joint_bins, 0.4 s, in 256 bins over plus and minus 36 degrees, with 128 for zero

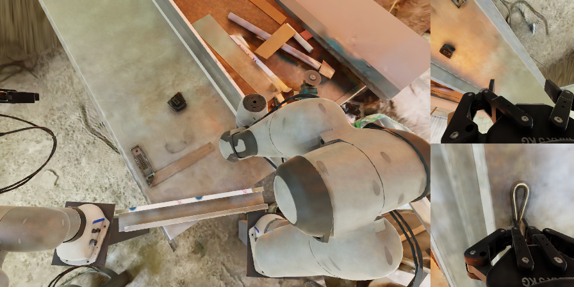R joints 17 9 2 -156 -1 164 -9, 379 -236 16, 0 1 -100, -50 86 1, 10. L joints 1 -62 8 -161 5 126 8, 352 419 380, 47 -1 -88, 4 100 1, 88. Camera 72 -140 955, 28 2 -96, 5 -100 0

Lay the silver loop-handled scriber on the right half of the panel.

129 127 127 128 126 128 128 76 128 128 128 128 128 128 128 255
